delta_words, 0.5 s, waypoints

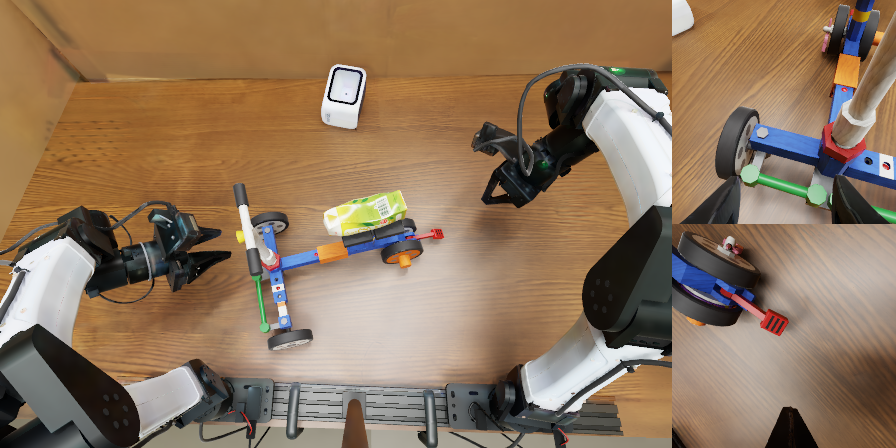R 240 589 288, -39 92 -8, 66 34 67, 0. L -231 585 209, 76 50 42, 48 -1 -87, 42. Camera 748, -4 92 38, 100 5 0

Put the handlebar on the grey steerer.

done
